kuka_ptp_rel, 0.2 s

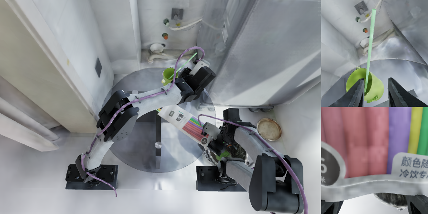R joints -4 65 21 -41 -6 -56, 145 -270 20, 8 11 -99, 79 -61 0, 71. L joints -56 128 107 -20 -44 -4, 420 -136 199, 88 -6 -47, -28 -87 -40, 25. Camera -97 2 859, 45 -1 -89, 1 -100 2

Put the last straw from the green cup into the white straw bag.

R: GRIP(70.2)
L: PTP_REL {A1 1.61, A2 2.81, A3 3.09, A4 0.28, A5 3.80, A6 4.22}
L: GRIP(26.1)
